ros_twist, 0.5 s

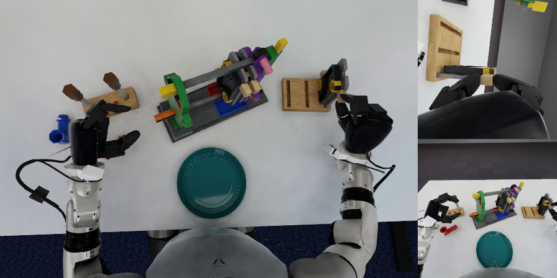R 356 -306 127, 94 21 -26, 24 11 96, 18, tips -12 68 124, -12 95 121, -48 41 56. L 296 163 188, 45 -84 -30, 75 16 65, 45, tips 11 50 125, 12 103 132, 47 35 55. Camera 155 15 692, 20 -1 -98, -3 -100 1

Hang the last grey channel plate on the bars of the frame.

right_twist: {linear: {x: -0.001, y: -0.004, z: 0.055}, angular: {x: 0.20, y: -0.01, z: 0.01}}
right_gripper: {position: 0.000}
right_thumb: {thumb_x: 0.000, thumb_y: 0.000, thumb_z: 0.000}
right_index: {index_x: 0.000, index_y: 0.000, index_z: 0.000}
right_middle: {middle_x: 0.000, middle_y: 0.000, middle_z: 0.000}
left_twist: {linear: {x: 0.000, y: 0.000, z: 0.000}, angular: {x: 0.00, y: 0.00, z: 0.00}}
left_gripper: {position: 0.050}
left_thumb: {thumb_x: 0.000, thumb_y: 0.000, thumb_z: 0.000}
left_index: {index_x: 0.000, index_y: 0.000, index_z: 0.000}
left_middle: {middle_x: 0.000, middle_y: 0.000, middle_z: 0.000}
